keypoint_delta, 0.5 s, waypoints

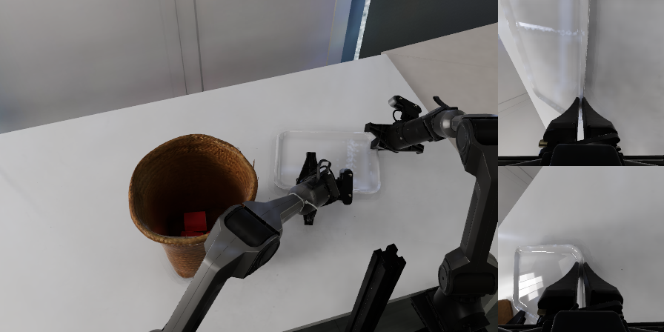R 324 1063 895, -40 82 41, 88 46 -6, 9. L 131 1069 760, -6 82 57, -6 57 -82, 7. Camera 1111, 0 79 61, 100 0 0

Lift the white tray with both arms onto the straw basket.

R453290460507489521490484520 L440284485503489520507495506
